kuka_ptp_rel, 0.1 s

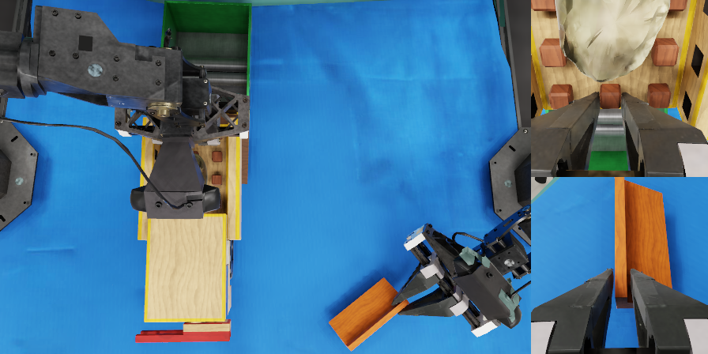R joints 32 -6 71 -11 -30 6, -182 -204 59, -50 65 -58, 79 61 1, 8. L joints 3 6 10 7 75 90, 46 100 148, 12 4 -99, -2 100 4, 13. Camera -134 11 681, 21 -2 -98, 1 -100 2

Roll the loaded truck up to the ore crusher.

R: PTP_REL {A1 -0.03, A2 0.00, A3 0.03, A4 -0.06, A5 -0.03, A6 0.02}
R: GRIP(0.0)
L: PTP_REL {A1 0.28, A2 0.04, A3 -0.44, A4 1.02, A5 0.38, A6 0.31}
L: GRIP(0.0)
